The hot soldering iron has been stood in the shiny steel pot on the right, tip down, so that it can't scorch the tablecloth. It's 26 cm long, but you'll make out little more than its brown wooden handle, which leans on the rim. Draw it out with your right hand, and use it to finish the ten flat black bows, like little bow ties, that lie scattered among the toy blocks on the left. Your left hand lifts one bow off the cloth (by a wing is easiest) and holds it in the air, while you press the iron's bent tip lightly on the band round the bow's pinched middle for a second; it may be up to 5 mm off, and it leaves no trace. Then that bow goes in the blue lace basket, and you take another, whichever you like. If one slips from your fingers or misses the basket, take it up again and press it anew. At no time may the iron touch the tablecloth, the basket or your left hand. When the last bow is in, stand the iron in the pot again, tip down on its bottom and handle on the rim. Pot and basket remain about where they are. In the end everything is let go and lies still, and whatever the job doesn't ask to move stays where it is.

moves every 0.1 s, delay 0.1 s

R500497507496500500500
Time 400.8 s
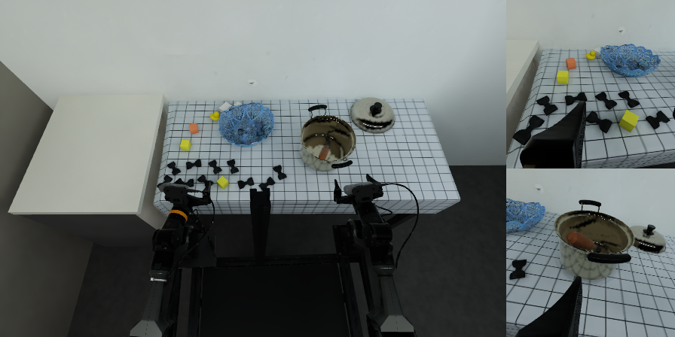C563 R583706345495533594598483511100 L447708344516535592599490487100

R500495514492500500500
R500488525486500500490
R500480534484500500490
R498478539482500500487
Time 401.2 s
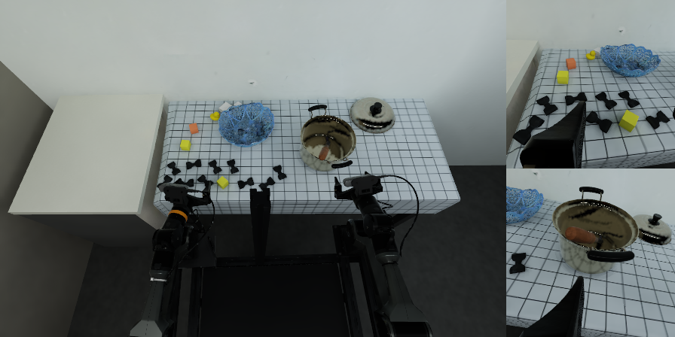C563 R583705350495549587598486514091 L447708344516535592599490487100

R497480540480500500492
R493486533481504502491
R491493525481509502495
R489497518482515504493
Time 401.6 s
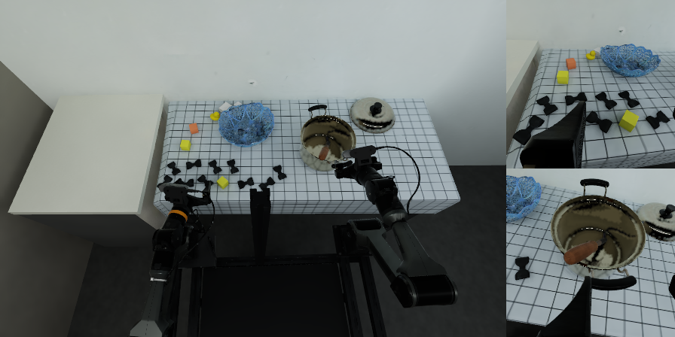C563 R580700362495566575598491515079 L447708344516535592599490487100

R489498515484519504495
R487498512485520504494
R485499510486520504500
R484499510486520504494
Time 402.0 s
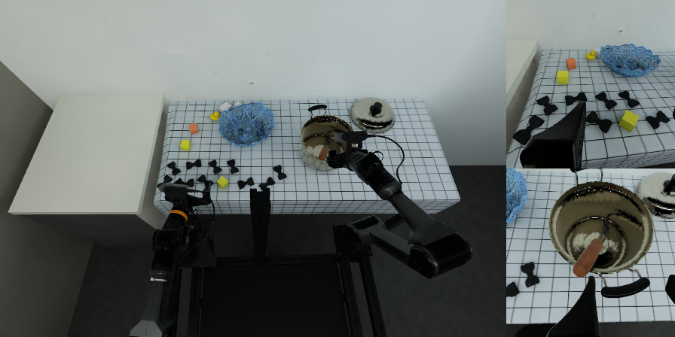C563 R575699366504579562600497496072 L447708344516535592599490487100

R483500509485520504495
R483501509485520504493
R483501508485520505495
R484504507485520505494
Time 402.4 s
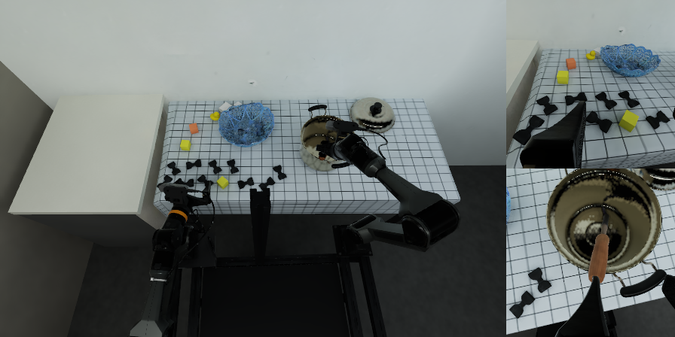C563 R569700369512588546597499476064 L447708344516535592599490487100

R486506506485520505500
R490512506489515503500
R494516507494509501500
R497516507497505500500
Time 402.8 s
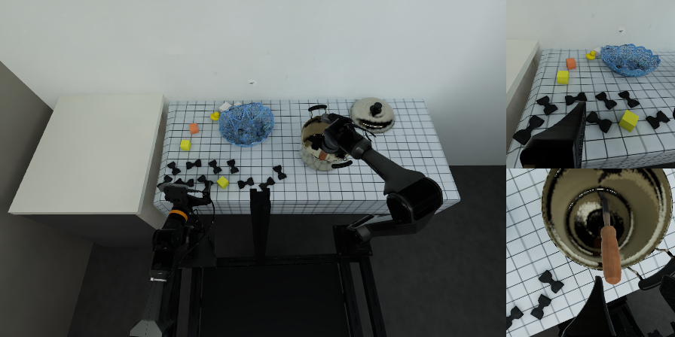C563 R565702371515593532592499461061 L447708344516535592599490487100

R498513508499504500500
R498511508
R499510507
R501510506
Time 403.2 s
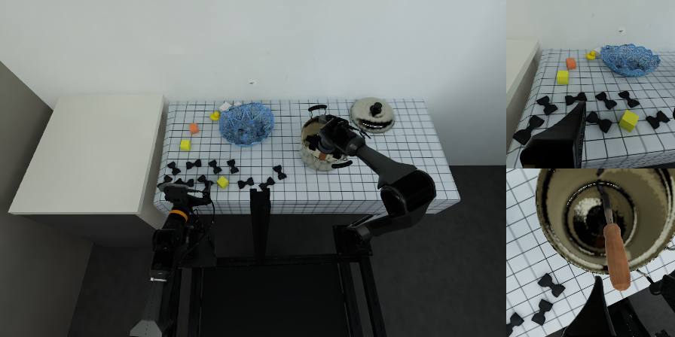C563 R563707373516594530591498458061 L447708344516535592599490487100

R503510505
R504510505500501498500
R504508505
R504505504
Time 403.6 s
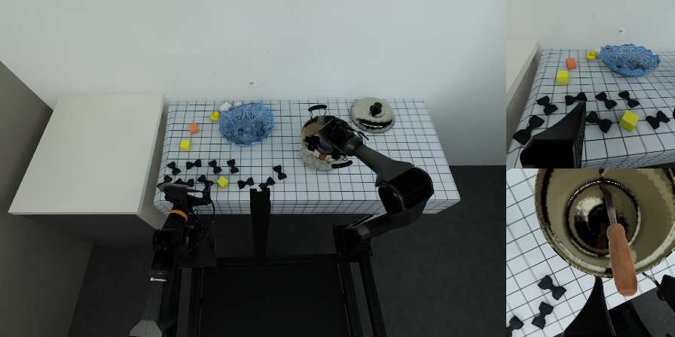C563 R563709373516594529591498458061 L447708344516535592599490487100

R504503503
R504502502
R503502502
R503502502
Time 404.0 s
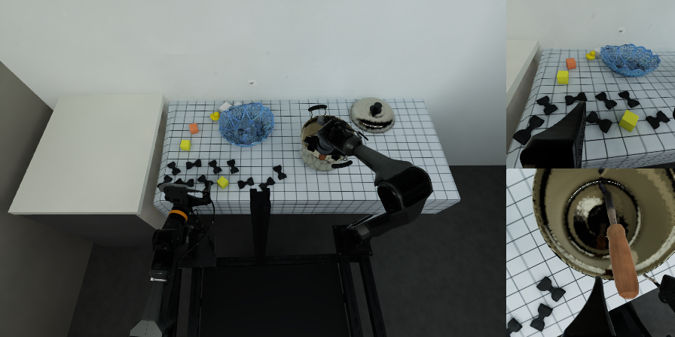C563 R563710374516594529591498458061 L447708344516535592599490487100

R503501502
R502501502
hold
hold
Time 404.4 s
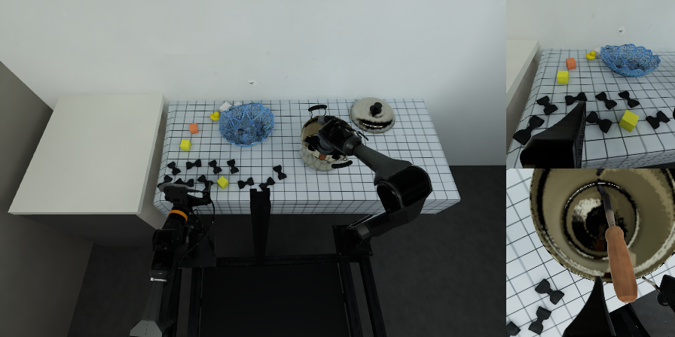C563 R564710374517594530590497457061 L447708344516535592599490487100

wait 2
R502508505501501501500
R505516510502502502500
R504515508
R504515508
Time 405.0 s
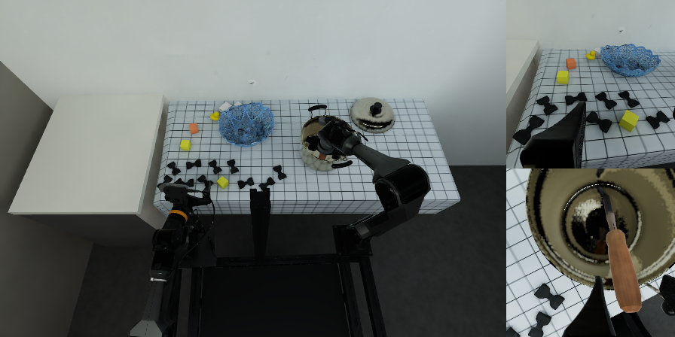C563 R565713376517594530590498456061 L447708344516535592599490487100

R503514508
R503514508501501501500
R503513507
R502508504
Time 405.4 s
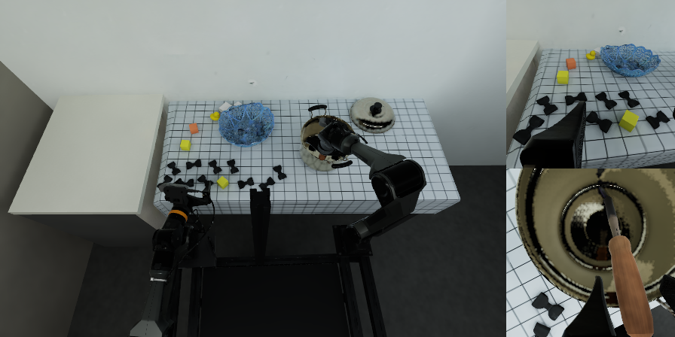C563 R566718378516594531589499455061 L447708344516535592599490487100

R501507503
R501507502
R501508502
R502508502
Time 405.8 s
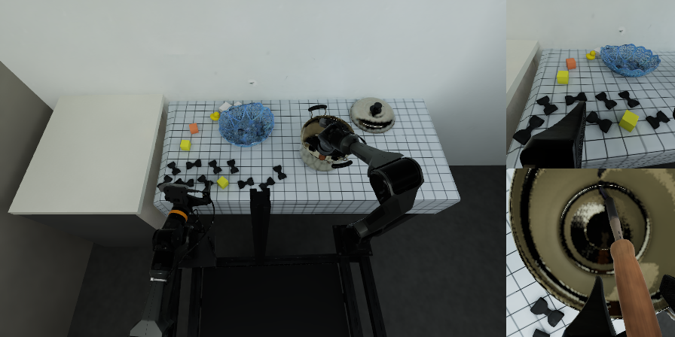C563 R567721380516594531589500455061 L447708344516535592599490487100

R501506502500500501491
R501505502500500500491
R500504501500500500485
R500503500500500500489
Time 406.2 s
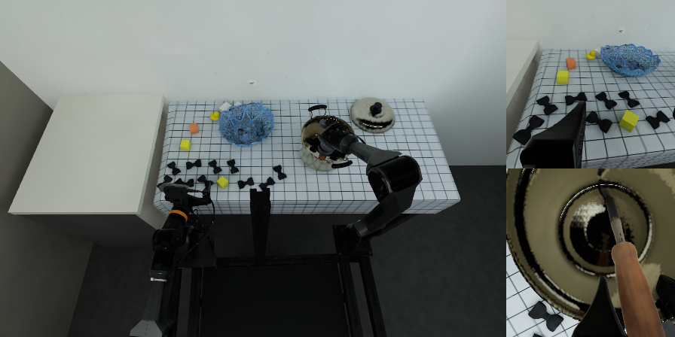C563 R567723380516594531589500455048 L447708344516535592599490487100

R500502500500500500460
R500501500500499500460
R500500499500500500471
R500500499500500500471
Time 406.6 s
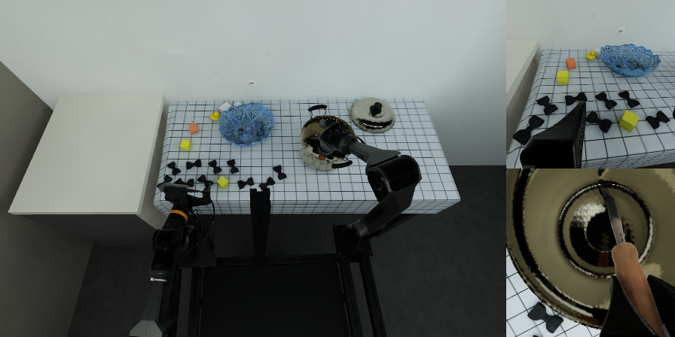C563 R567723380516594532589500455029 L447708344516535592599490487100

R500500500500500500471
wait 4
R499489498
R498478496
R497466492504499498490
R494454490509499497490
R492455492511499497490
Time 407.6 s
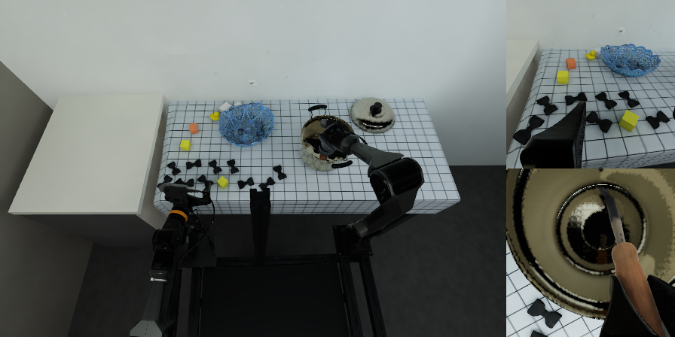C563 R567717378518593533589499455030 L447708344516535592599490487100

R492454492513500495490
R493452490514501494490
R492448489516501494490
R496460492512501496490
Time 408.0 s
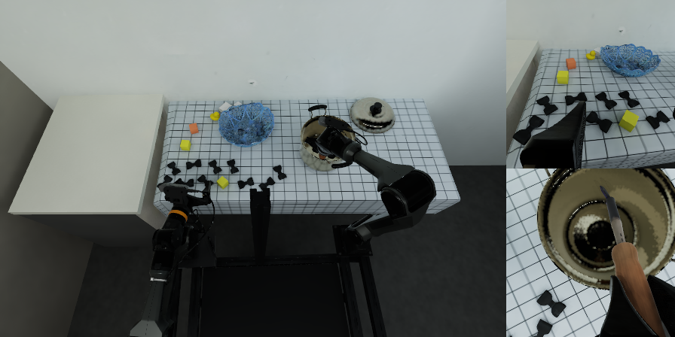C563 R564705374523587544590499456030 L447708344516535592599490487100

R492461493513500495490
R486459491515499494490
R486461491514499494490
R491469495510493494490
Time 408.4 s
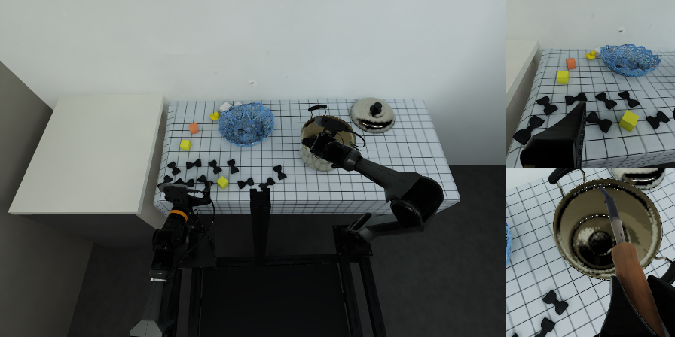C563 R560696371527579555591498458030 L447708344516535592599490487100

R496477499505486492490
R497482500503482490490
R497485499502479488490
R496486499501477488490
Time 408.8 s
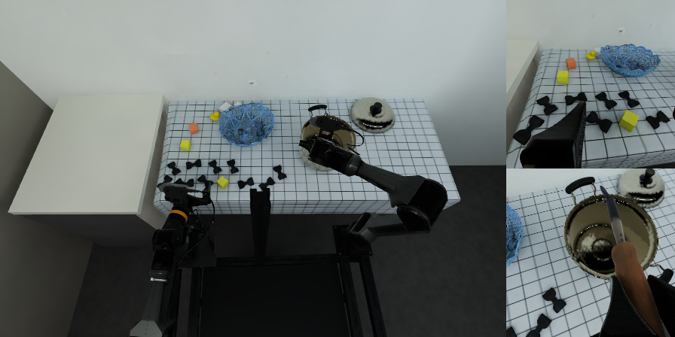C563 R559693370526575561595490472030 L447708344516535592599490487100

R495487500501477489490
R494486500501476489490 L501503506496500500500
R493486500501476489490 L501507512492500501500
R493486500502476489490 L502511522487500501491
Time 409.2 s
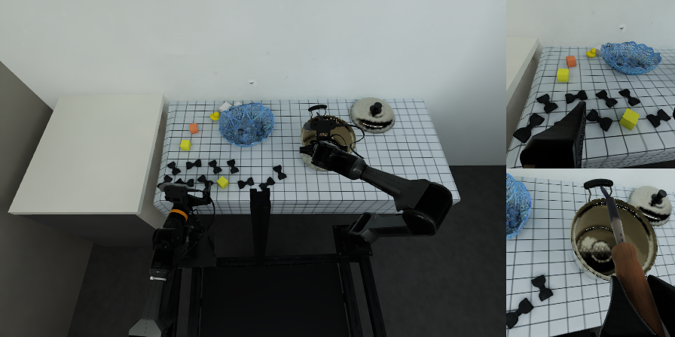C563 R558692370520574564597477497030 L446711345515541590599490488100

R492487500502476489490 L504510530484500501491
R492487500502476489490 L506509534482500501490
R492487500501476489490 L508509536481500501494
R492486500501476490490 L511510529484504503492
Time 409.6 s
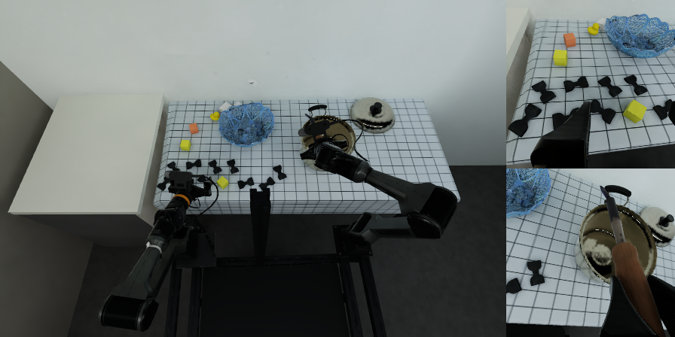C563 R556691369512573567591465521030 L448716353515561578599490489087

R492487500501477490490 L514511522486508504495
R491488499501477491490 L517511514490514506494
R492488499501477491490 L519512509491518507500
R492488499501477491490 L522513504491520508494
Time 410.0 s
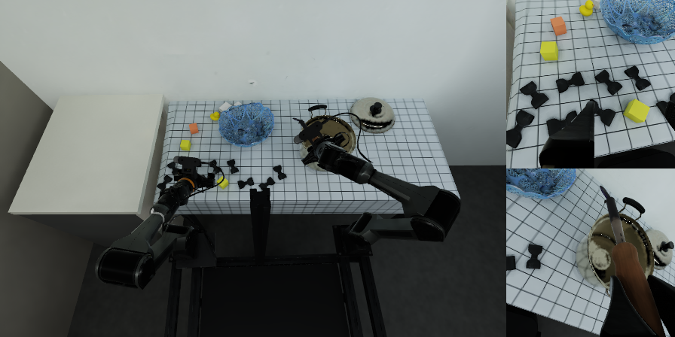C563 R554690369505574568579456542030 L451719358517571568598494481080

R492488499501477491490 L524512502492521507500
R491488499501477491490 L524512501492521507494
R491488499501478491490 L524512500492522508500
R490487500501478491490 L525512500491522508494
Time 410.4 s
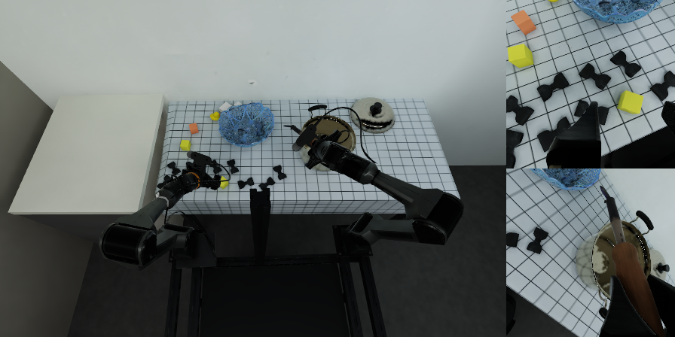C563 R552690368497576565557448563030 L459725359525581553590500457072

R489486500501477492490 L525512500492522509500
R488484501502477493490 L524513499492522509494
R488484501502477493490 L523514498491522509500
R488484501502477493490 L523514498491521509494
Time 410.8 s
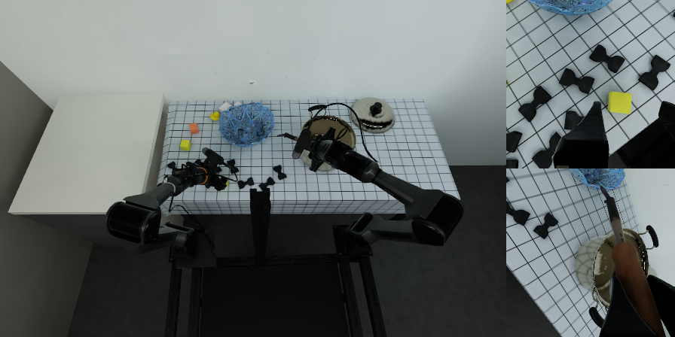C563 R551690368492578562536445575030 L465728359528587541580503440066

R488484500502477493490 L524513498491521509500
R487484500502477493490 L523513498491522509494
R487484501502477493490 L523513498491521509500
R489485502502484496490 L515509498494514506500
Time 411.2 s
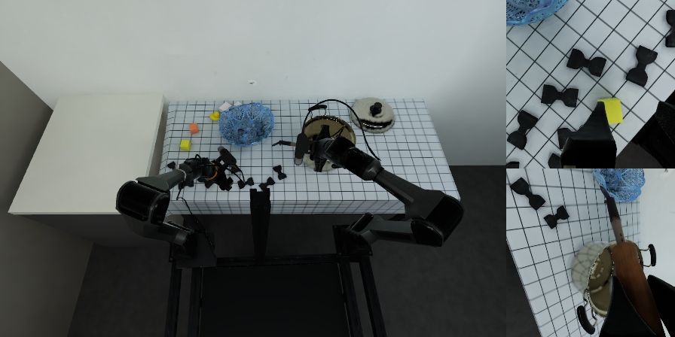C563 R549689367486581557510444582030 L472733359527593526563503422059

R490487502502485496490 L514509498495513506500
R491489502501487496490 L513508498495513506500
R492489501501487496490 L514508498494514506500
R493490501501491498490 L510506498495510504500
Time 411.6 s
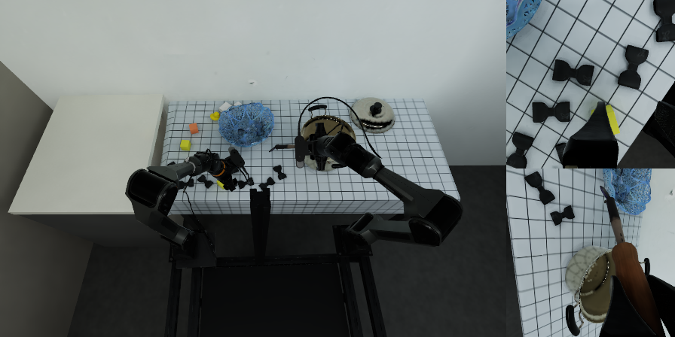C563 R546688367482583554490444582030 L476736359523596516549502413058

R494490501501492499490 L508505498496508503494
R494490501501493499490 L508505498496508503494
R494490501501492499490 L509505498496509503500
R494490501501492499490 L509505498497508503500
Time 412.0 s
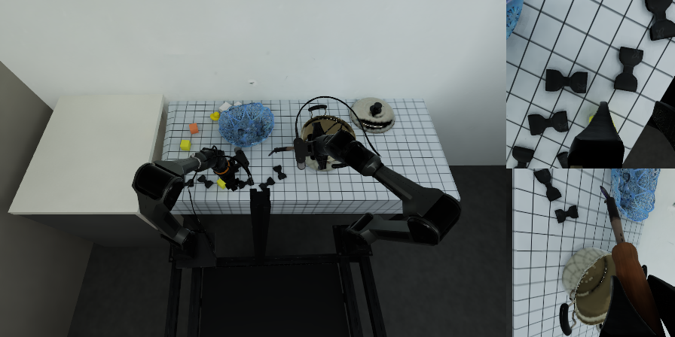C563 R545687367481584552482445582030 L479737359521597510542500409053

R494490501501493499490 L508505498497508503500
R494490501501493499490 L508504498497507503500
R495490501501495500490 L506503498497506502500
R496490501501497501490 L504502498498504502500
